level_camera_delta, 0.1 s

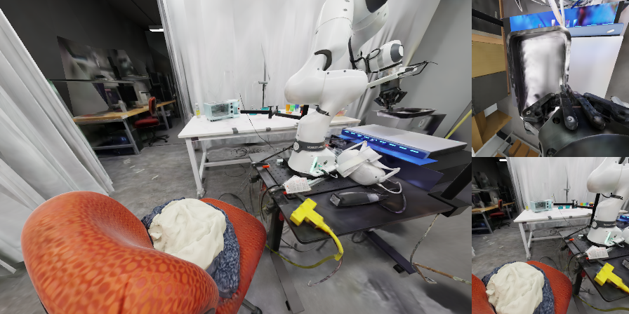R 882 164 801, 11 93 -34, -27 36 89, 9. Camera 373, -2 47 88, 100 5 0

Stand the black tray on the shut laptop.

R501515500500500500491
